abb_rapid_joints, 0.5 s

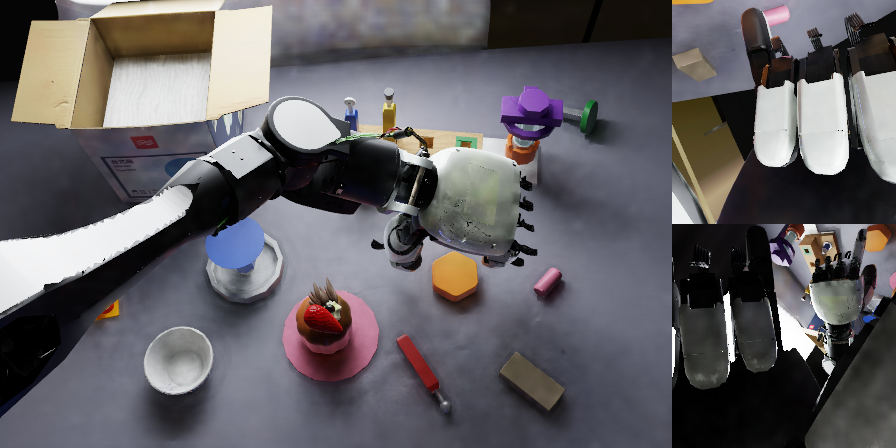R joints 24 -30 23 -43 -72 -54, 354 -277 245, 1 0 -100, -99 -15 -1, 93, tips 34 133 69, 38 10 77, 22 73 5, 37 71 -9, 48 71 -25. L joints 19 -99 104 105 -49 -9, 452 -72 44, -50 0 -86, -1 -100 1, 60, tips 43 -114 72, 43 -28 77, 22 -72 11, 34 -72 -3, 47 -70 -18. Camera 136 -7 712, 47 7 -88, 1 -100 -8
T_ROB_R: MoveAbsJ [24.3,-30.0,22.7,-42.9,-72.3,-53.6], vmax, fine, tool0;
T_ROB_R: g_MoveTo 93.0;
T_ROB_R: Set_thumb [34.5,133.0,68.8];
T_ROB_R: Set_index [38.4,10.3,77.2];
T_ROB_R: Set_middle [22.1,73.5,4.7];
T_ROB_R: Set_ring [36.7,71.4,-9.1];
T_ROB_R: Set_little [48.3,70.5,-25.4];
T_ROB_L: MoveAbsJ [18.8,-99.5,103.6,105.1,-48.8,-8.6], vmax, fine, tool0;
T_ROB_L: g_MoveTo 59.7;
T_ROB_L: Set_thumb [43.0,-114.1,72.5];
T_ROB_L: Set_index [42.6,-28.4,76.5];
T_ROB_L: Set_middle [21.9,-72.3,10.9];
T_ROB_L: Set_ring [34.4,-71.7,-3.3];
T_ROB_L: Set_little [47.0,-70.1,-18.2];

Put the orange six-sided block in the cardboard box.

T_ROB_L: MoveAbsJ [20.8,-101.2,105.0,103.8,-48.2,-6.0], vmax, fine, tool0;
T_ROB_L: g_MoveTo 56.5;
T_ROB_L: Set_thumb [43.0,-114.4,72.5];
T_ROB_L: Set_index [42.6,-28.1,76.6];
